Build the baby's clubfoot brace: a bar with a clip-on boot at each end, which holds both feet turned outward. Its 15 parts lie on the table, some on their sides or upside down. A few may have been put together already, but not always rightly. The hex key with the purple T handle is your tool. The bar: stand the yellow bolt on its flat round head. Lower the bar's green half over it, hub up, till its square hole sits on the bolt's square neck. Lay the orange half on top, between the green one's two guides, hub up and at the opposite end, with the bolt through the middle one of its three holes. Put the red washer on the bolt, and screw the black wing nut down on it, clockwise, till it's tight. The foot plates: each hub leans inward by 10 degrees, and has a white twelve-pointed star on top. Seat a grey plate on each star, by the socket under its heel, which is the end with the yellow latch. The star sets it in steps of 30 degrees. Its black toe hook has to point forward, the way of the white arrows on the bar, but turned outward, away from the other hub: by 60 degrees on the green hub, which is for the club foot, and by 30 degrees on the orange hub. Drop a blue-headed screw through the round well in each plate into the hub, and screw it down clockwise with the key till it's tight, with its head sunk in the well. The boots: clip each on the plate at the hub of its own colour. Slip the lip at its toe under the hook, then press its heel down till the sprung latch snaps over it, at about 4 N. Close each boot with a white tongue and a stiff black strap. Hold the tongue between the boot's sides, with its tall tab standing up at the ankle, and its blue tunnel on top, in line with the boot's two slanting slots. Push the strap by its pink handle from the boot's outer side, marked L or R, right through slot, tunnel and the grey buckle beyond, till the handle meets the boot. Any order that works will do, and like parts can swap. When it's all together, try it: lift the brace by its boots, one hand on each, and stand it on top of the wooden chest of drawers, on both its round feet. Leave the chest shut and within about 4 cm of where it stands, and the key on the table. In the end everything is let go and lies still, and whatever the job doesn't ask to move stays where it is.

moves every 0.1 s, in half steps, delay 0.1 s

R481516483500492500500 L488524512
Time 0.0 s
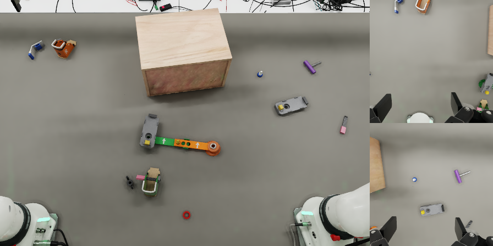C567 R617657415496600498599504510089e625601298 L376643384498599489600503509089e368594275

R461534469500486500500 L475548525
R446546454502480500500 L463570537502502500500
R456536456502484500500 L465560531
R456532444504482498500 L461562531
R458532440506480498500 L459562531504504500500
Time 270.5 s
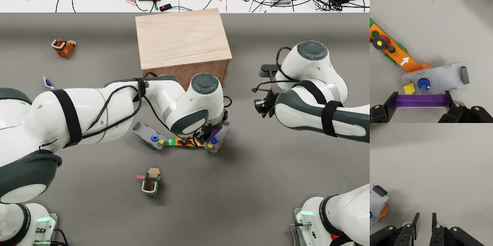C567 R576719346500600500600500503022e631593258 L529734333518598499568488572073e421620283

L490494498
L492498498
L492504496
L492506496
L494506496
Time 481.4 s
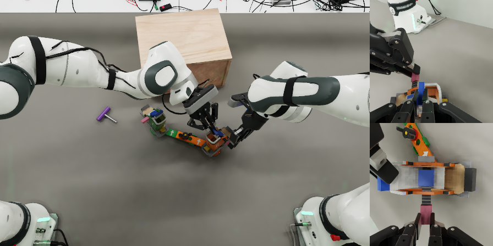C567 R545735322461583460568556547017e618595278 L529726332554563444424508435010e394636321

R485504519
R485504519
R485504519
R485504517
R485504517
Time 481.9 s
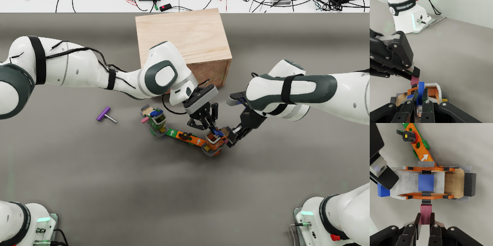C567 R544735323461582459568556547017e617596280 L529726332554563444424508435010e394636321

R483504519
R483504521
R483504519
R483506517
R485506517
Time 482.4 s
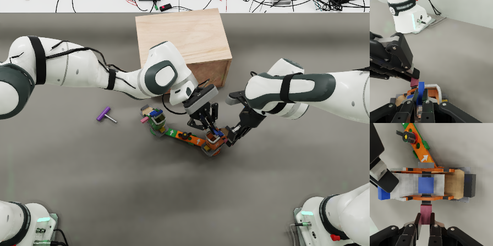C567 R544735324461582459568556547017e617596280 L529726332554563444424508435010e394636321

R485506515
R487506516
R488504514
R488504514
R490504512
R490504512
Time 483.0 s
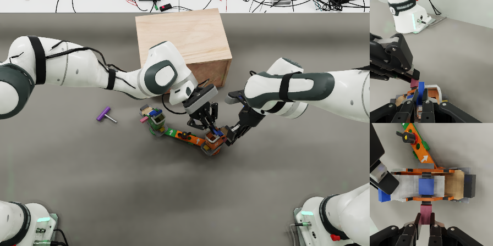C567 R543735324461582459568556547017e616596281 L529726332554563444424508435010e394636321

R492504510
R492504508
R496504504
hold
hold
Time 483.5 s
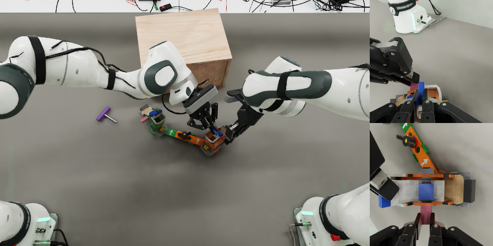C567 R542736326460582459568556547017e615597282 L529726332554563444424508435010e394636321

hold
R500502500500500500514 L500500498500500500517
R500502500500500500513 L500500498500500500517
R500502500500500500513 L500500498500500500517
R500502496500500500505 L500500500500500500508
R500498492 L500500506
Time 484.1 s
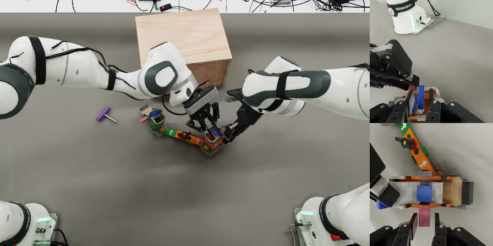C567 R542737327461583460569556547030e615597283 L529726331554563444424508436027e394636321

R500496492 L500502508
R500494492 L500502508
R500494492 L500502508
R500494492 L500502508
R500494492 L500500508
R500494494 L500500506
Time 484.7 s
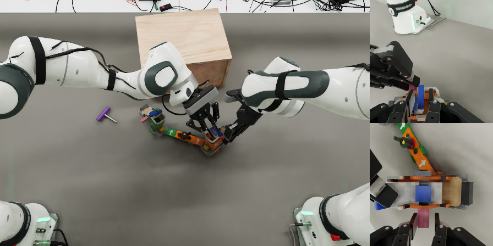C567 R542737326461583460569556547030e615597283 L529726331554563444424508436026e394636321

R522472487 L483480519
R543452479 L465460535
R547442478498508492540 L443446540504500506540
R547436482499516482540 L425436535508502512540
R532442489499526472540 L409438523513504520540
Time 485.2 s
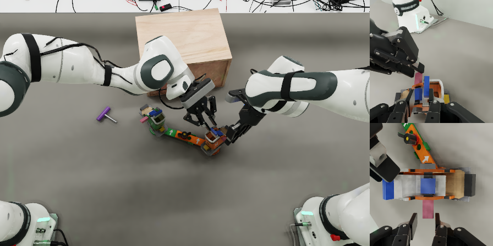C567 R544732324462583460571554544044e618595278 L525722339556563446425509434038e391633320

R516450493499532466528 L402444511517504531533
R504460494499536464516 L392462504521504537521
R496468494499536464500 L384478504525504541508
R494470498501538464500 L378498512527504543500
R490470504501540464500 L373512518527502543500
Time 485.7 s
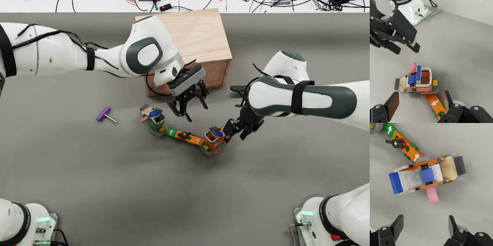C567 R545724323473590466590537525072e622594269 L511713343546574451423505436072e386622314

R486470510503540464500 L371518521525502543500
R484470511505540464500 L373520524525500543500
R482474511505542466500 L373520524527500543500
R482476511505542466500 L375518524527500541500
R482482513507542468500 L377516522527500541500
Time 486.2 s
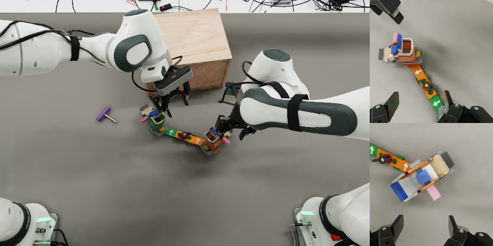C567 R540719323485596475599515499072e622594266 L493716348530587461423498436072e384613307

R479488515507542468500 L379516522525500539500
R475494519509542468500 L399524514523500535500
R471502521509544468500 L418532507519500529500
R467508523509544470500 L442544496513500522500
R465512525509544470500 L464552491511500516500
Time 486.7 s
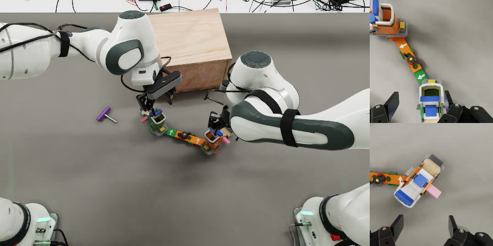C567 R536717324498599486596498471072e619594267 L480721350516593468424492436072e383609302

R463514527509544472500 L476540495512500512500
R461514527511544472500 L484526499510500510500
R461512527511544472500 L486514506510500508500
R459512525513544474500 L488508510510500508500
R457512525515544475500 L486506510510500508500
